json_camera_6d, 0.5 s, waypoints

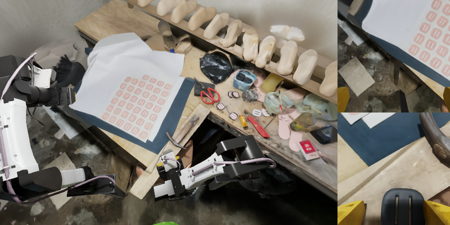R -3 230 826, -24 -30 92, 93 -34 13, 58. L -423 -53 673, -5 0 100, 100 -8 5, 94. Camera 864, -1 -49 -87
{"right": {"position": [-0.003, 0.230, 0.826], "rotation": [-0.271, -0.892, -0.363, 0.932, -0.337, 0.132], "gripper": 0.058}, "left": {"position": [-0.423, -0.053, 0.673], "rotation": [-0.084, -0.996, -0.002, 0.995, -0.084, 0.046], "gripper": 0.094}}

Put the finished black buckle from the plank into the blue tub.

{"right": {"position": [0.005, 0.228, 0.835], "rotation": [-0.277, -0.886, -0.372, 0.935, -0.337, 0.106], "gripper": 0.058}, "left": {"position": [-0.423, -0.054, 0.673], "rotation": [-0.084, -0.996, -0.003, 0.995, -0.084, 0.046], "gripper": 0.094}}
